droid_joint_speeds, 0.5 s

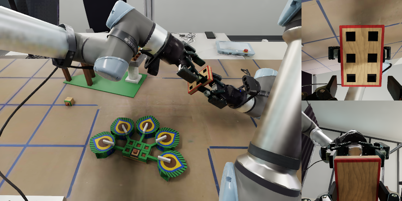R joints 64 -53 110 -8 -38 126, 412 -191 248, 1 89 46, 98 -10 17, 63. L joints -117 -103 -110 -23 43 240, 405 -193 288, 1 -83 -56, 98 -10 17, 77. Camera -67 -31 587, 74 2 -67, 2 -100 -1

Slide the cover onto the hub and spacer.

[0.00, 0.00, 0.00, 0.00, 0.00, 0.00, 0.73, 0.02, 0.02, -0.01, -0.03, -0.01, 0.02, 0.12]
